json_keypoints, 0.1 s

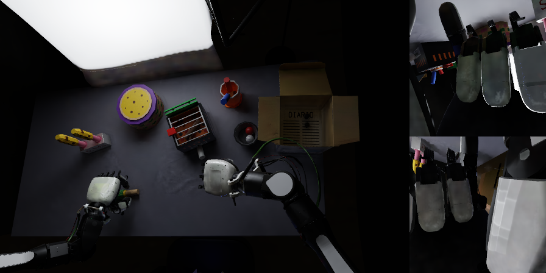R 347 -163 122, -38 14 -91, -24 -97 -4, 40, tips 39 104 69, 43 40 74, 22 73 5, 37 71 -9, 48 71 -25. L 313 195 44, 9 -63 -77, 99 14 0, 25, tips 44 -96 70, 44 -45 72, 22 -72 11, 34 -72 -3, 47 -70 -18. Camera 312 -245 867, 22 19 -96, 0 -98 -20
{"right": {"points": [393.0, -179.0, 231.1, 354.0, -133.6, 122.9, 339.7, -191.7, 120.2], "thumb": [39.3, 104.1, 68.9], "index": [42.9, 39.7, 74.0], "middle": [22.1, 73.5, 4.7], "ring": [36.7, 71.3, -9.0], "little": [48.2, 70.6, -25.4]}, "left": {"points": [302.7, 271.2, 136.8, 335.1, 198.4, 44.3, 290.9, 192.1, 44.5], "thumb": [44.2, -96.3, 70.0], "index": [44.2, -44.9, 72.2], "middle": [22.0, -72.3, 10.9], "ring": [34.4, -71.7, -3.3], "little": [47.1, -70.2, -18.1]}}

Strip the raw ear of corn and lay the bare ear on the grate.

{"right": {"points": [393.0, -179.0, 231.1, 354.8, -130.6, 123.0, 338.9, -194.9, 120.1], "thumb": [39.4, 103.2, 68.8], "index": [42.9, 40.6, 73.8], "ring": [36.7, 71.3, -9.1]}, "left": {"points": [303.8, 260.4, 125.1, 339.4, 187.4, 33.3, 289.9, 180.4, 33.3], "thumb": [44.2, -96.1, 69.9], "index": [44.2, -45.6, 72.0], "little": [47.0, -70.2, -18.1]}}
